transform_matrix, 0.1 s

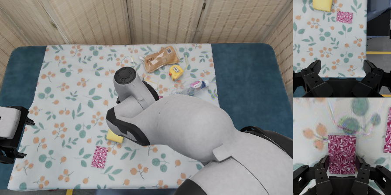R 532 75 16, 0 -1 -100, -23 -97 1, 53. L 344 366 289, -2 -5 -100, -100 2 2, 85. Camera 240 2 863, 38 2 -92, 1 -100 -1
right matrix: 0.972 -0.234 0.003 0.532 -0.234 -0.972 -0.009 0.075 0.005 0.008 -1.000 0.016; gripper: 0.053
left matrix: -0.021 -1.000 -0.019 0.344 -0.999 0.022 -0.050 0.366 0.050 0.018 -0.999 0.289; gripper: 0.085

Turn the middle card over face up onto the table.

right matrix: 0.962 -0.270 -0.037 0.522 -0.268 -0.963 0.037 0.070 -0.046 -0.026 -0.999 0.058; gripper: 0.040
left matrix: -0.030 -0.999 -0.018 0.355 -0.968 0.034 -0.247 0.339 0.248 0.010 -0.969 0.272
